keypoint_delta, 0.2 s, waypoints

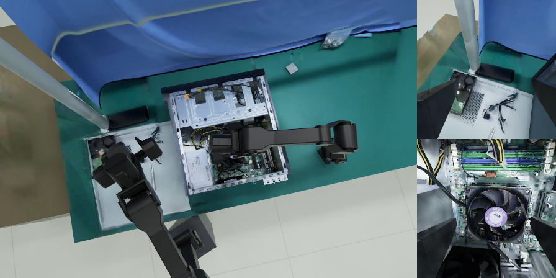R 101 1034 124, -10 99 -3, 97 10 23, 86. L -237 862 116, -40 64 66, 85 0 52, 86. Camera 1140, 1 99 17, 100 -1 0

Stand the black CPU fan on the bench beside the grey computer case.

R500504498505500502496499498 L500500500501500500500500500
